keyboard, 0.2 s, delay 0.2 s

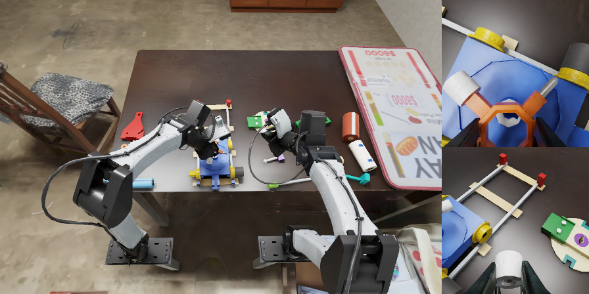R 162 636 432, -51 56 66, 75 -8 65, 18. L -17 722 421, 42 88 23, 48 0 -88, 39. Camera 843, 1 86 51, 100 -2 0

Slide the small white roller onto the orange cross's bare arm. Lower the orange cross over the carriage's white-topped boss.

R> a23 f32 s15 i5 q9 j1 x18 L> w1 x39
